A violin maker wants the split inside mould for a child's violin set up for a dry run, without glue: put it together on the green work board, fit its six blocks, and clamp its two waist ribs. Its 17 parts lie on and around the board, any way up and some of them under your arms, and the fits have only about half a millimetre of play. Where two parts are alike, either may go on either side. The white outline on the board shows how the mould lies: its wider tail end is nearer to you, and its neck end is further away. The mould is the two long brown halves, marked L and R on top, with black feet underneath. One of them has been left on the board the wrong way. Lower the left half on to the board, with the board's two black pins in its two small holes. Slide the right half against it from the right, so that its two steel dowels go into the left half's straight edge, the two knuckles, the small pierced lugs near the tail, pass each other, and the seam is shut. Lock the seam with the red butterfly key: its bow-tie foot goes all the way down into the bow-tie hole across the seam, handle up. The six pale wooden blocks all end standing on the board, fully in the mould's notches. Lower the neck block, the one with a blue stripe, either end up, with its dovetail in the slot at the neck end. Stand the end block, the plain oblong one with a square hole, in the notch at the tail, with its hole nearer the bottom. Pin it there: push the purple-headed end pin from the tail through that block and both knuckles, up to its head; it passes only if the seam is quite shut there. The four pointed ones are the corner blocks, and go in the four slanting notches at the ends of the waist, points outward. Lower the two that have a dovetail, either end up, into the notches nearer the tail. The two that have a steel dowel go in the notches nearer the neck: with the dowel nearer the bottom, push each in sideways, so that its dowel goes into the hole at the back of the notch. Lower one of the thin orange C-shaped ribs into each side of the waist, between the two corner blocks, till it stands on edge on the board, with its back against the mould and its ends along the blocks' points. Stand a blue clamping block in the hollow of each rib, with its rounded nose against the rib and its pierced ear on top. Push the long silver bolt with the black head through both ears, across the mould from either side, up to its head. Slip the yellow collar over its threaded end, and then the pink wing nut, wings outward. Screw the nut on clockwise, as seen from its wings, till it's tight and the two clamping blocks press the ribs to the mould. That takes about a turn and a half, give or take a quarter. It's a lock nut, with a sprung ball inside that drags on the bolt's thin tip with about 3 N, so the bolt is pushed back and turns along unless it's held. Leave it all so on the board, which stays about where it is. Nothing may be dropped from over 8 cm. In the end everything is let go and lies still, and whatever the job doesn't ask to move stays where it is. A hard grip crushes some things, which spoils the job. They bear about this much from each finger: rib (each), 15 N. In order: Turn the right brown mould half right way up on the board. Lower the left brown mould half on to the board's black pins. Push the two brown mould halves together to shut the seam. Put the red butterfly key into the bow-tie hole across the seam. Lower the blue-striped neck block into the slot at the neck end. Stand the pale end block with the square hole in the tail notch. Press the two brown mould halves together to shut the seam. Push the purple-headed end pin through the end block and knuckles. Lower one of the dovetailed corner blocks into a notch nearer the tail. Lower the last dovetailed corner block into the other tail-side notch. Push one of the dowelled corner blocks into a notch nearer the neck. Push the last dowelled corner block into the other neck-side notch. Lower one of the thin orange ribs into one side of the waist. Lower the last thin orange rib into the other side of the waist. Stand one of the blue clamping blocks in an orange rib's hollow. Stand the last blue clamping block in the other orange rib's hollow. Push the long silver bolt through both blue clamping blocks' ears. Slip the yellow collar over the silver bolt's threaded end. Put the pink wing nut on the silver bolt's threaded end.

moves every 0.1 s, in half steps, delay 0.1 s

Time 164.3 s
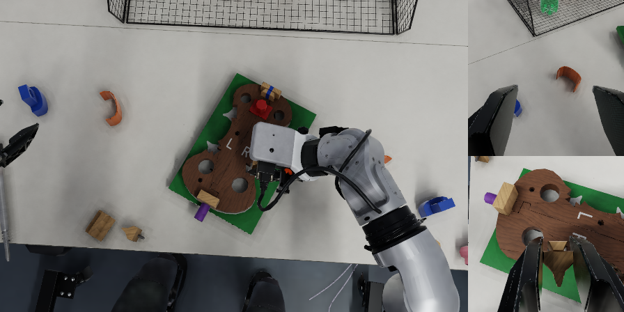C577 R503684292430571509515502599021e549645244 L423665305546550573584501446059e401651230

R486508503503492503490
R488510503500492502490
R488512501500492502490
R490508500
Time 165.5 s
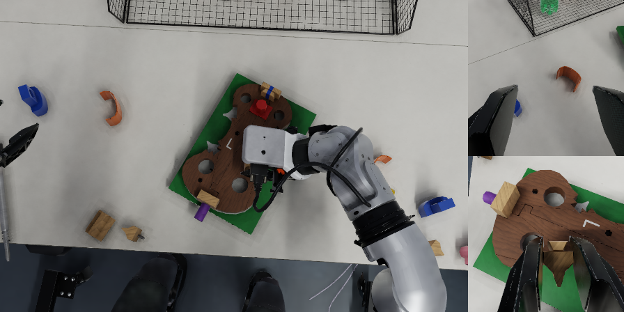C577 R500687292428570505508501600021e546648246 L423665305546550573584501446059e401651230

hold
hold
hold
R504502501491500498490
R509506502483498498490
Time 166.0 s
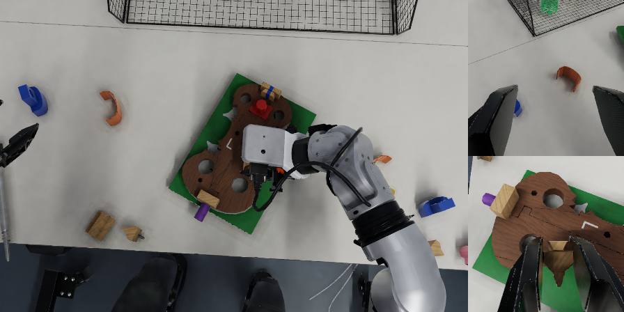C577 R500687292428569505508502600021e545648247 L423665305546550573584501446059e401651230

R509508504479500499490
R507510504477500499490
R505510503485500499490
R504510501493500497490
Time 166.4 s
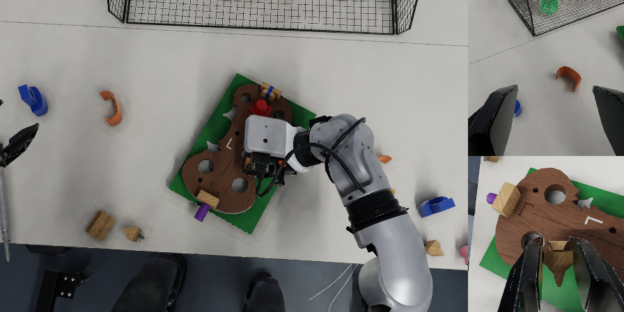C577 R500688293428569497508513599021e543648249 L423665305546550573584501446059e401651230

R506508501
R502508500
R500506502
R498504500
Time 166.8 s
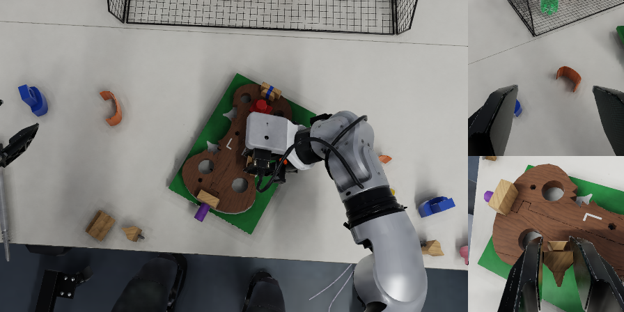C577 R501689293428569496509514599021e541648250 L423665305546550573584501446059e401651230

R499504502
R497502505
R497500503
R498498500504498499490
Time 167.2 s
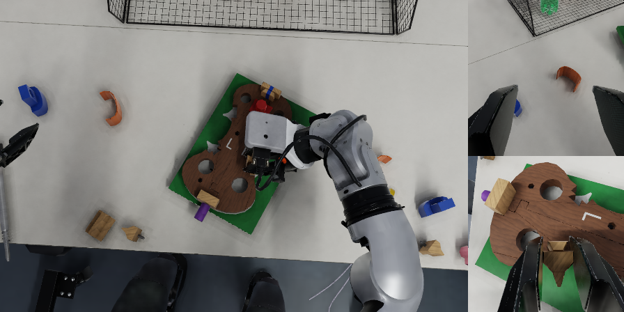C577 R501689293428569496509515598021e541648250 L423665305546550573584501446059e401651230

R498500499512498499490
R497500497518498498490e525490484
R497502497520498497490e527492482
R497504495520500497490
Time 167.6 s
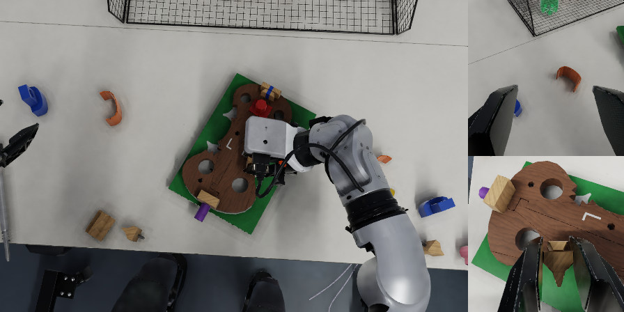C577 R501690293429571501508507599021e543648248 L423665305546550573584501446059e401651230

R497504497514500499490
R499506496506500501490
R500504498
R500504498
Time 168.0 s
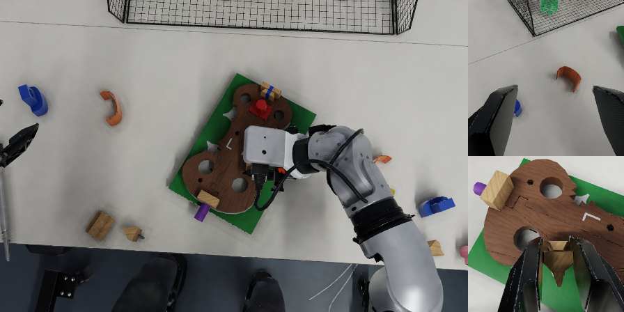C577 R501690293429570505508501600021e546648247 L423665305546550573584501446059e401651230

hold
hold
hold
R500508498
R500514498
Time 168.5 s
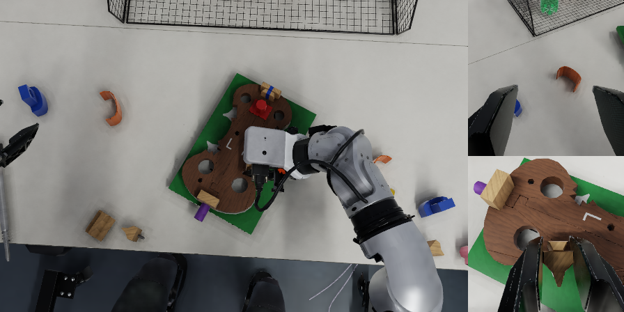C577 R501690292429570505508501600021e545648247 L423665305546550573584501446059e401651230

R498512500
R500514500
R500516500
R500514498
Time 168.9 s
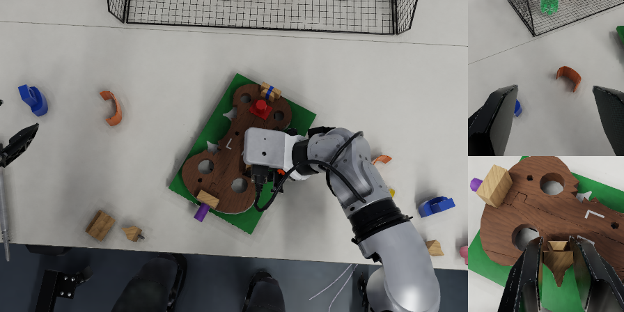C577 R501693292429570505508501600021e545649247 L423665305546550573584501446059e401651230

R500512500
R500510500
R500510498
R500508498
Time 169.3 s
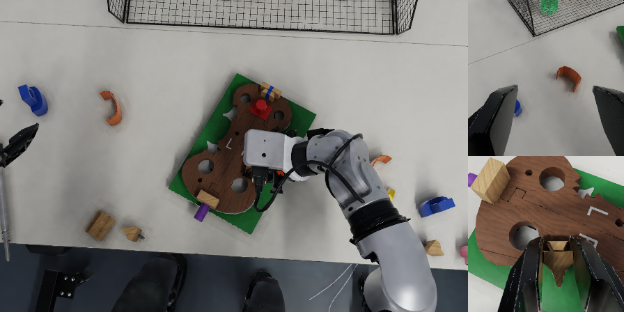C577 R501694292429570505508501600021e545650247 L423665305546550573584501446059e401651230

R500504498
R500504498
R500504498
R500504498
R500504498
R500504498
hold
R500500500
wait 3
R500500500500500500514
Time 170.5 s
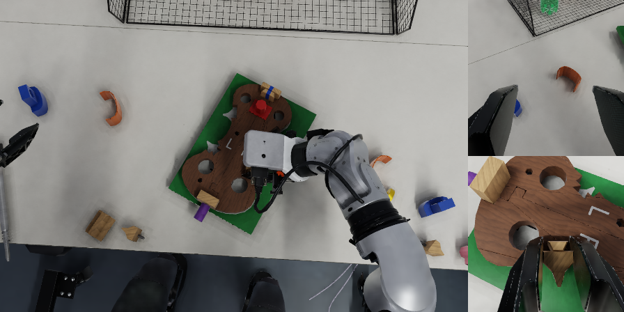C577 R501694292429570505508501600021e545650247 L423665305546550573584501446059e401651230

R500500500500500500509
R500498500500500500506
hold
hold
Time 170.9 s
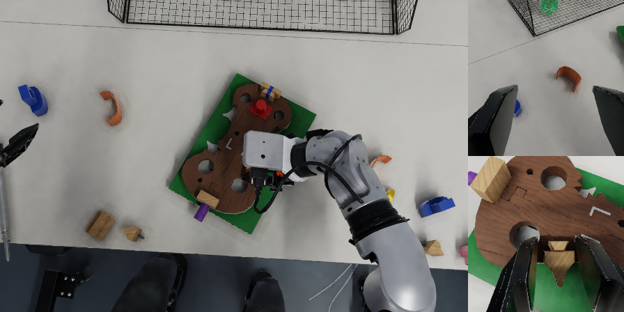C577 R501694292429570505507501600030e545650247 L423665305546550573584501446059e401651230

hold
R510484500 L507518476500500500489
R518470500 L516536453500500498489
R516472500 L515526459502500500493
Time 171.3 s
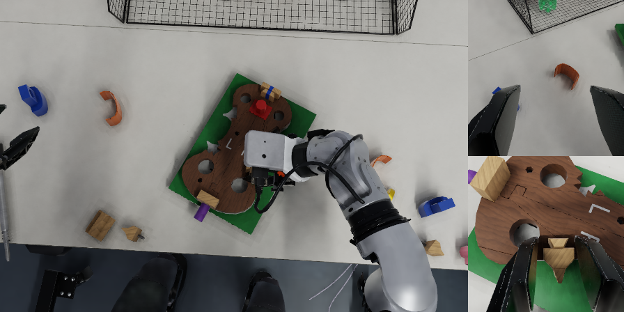C577 R503694292430572505508501600030e546649246 L424668301547550572584498446049e402653227

R514466499503502503500 L517520459
R521462495503506505500 L517528451
R526458496503510505500 L518536445
R527464494504516507530 L522534446502502501500
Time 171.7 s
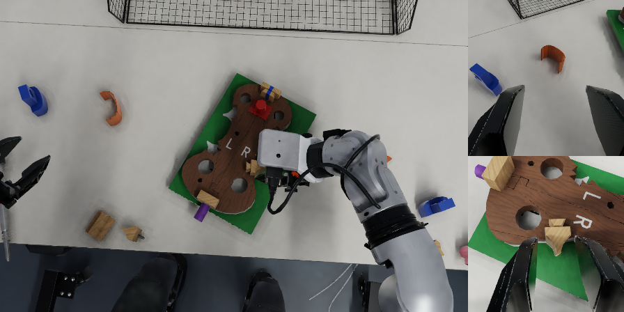C577 R507690291431572507511501599030e549647244 L427673294547550573585498447048e404657218

R533470490504524509530 L524538443
R537474489506526509518 L523540439
R535472490506526509500 L527542438
R535472490508528508500 L528542436502502500500
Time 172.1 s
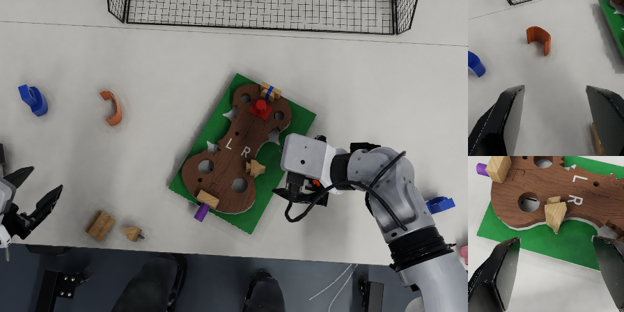C577 R514686289431570518524500597059e554644237 L430679284546549574585499447048e408660207

R535474490506528509500 L529542438
R535472490509528510500 L529542438
R537472489509528510500 L530544435
R539472491508526508500 L531542439
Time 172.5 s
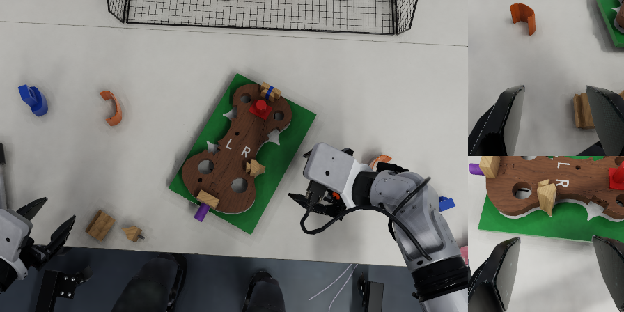C577 R523683286434568533544498590059e559641227 L433688272545549575586499449048e417660195

R541468490511530510500 L533542439
R551466488511536510500 L532544435
R537472491508526508500 L526532451497502497500
R534468496511526510500 L520516473
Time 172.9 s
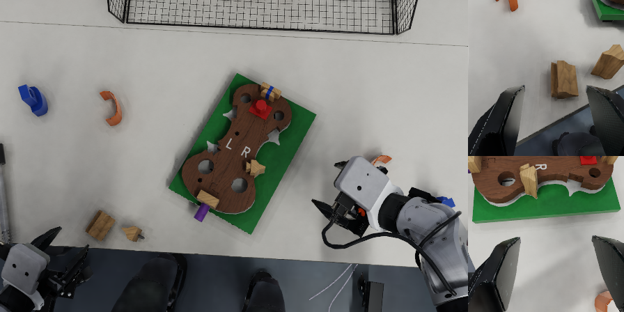C577 R531681283440565546558497581059e561637219 L436694264545549575586500448048e424659188

R545470492511532510500 L514504489
R564466485510542508500 L508504492
R563462487512542509500 L506502492
R561460490515542511500 L506502492
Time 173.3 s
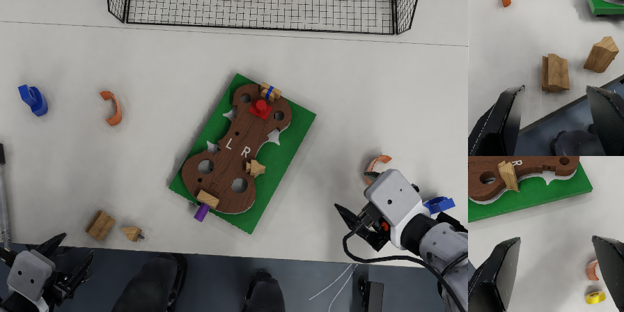C577 R542677280450562561576497565059e560629210 L438695262546549574585500447048e426658187

R565462489513542511500 L507502494
R567466487512544509500 L505500497
R570468484511546510500
R547478489508530506500
